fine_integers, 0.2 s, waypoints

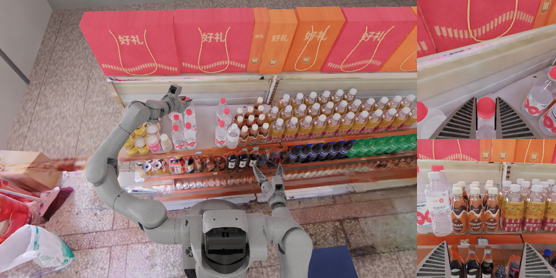R 359 -249 111, 94 3 -34, 3 -100 1, 119. L 692 153 233, 68 -35 -64, -46 -89 0, 30. Camera -140 42 1267, 50 0 -87, -1 -100 -1
35864,-24863,11052,-25635,-474,-17947,11899,69177,15272,23335,26032,-6260,12116,3025

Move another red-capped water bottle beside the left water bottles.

35864,-24863,11052,-25635,-474,-17947,11964,68959,16157,22724,26046,-6252,12133,1813
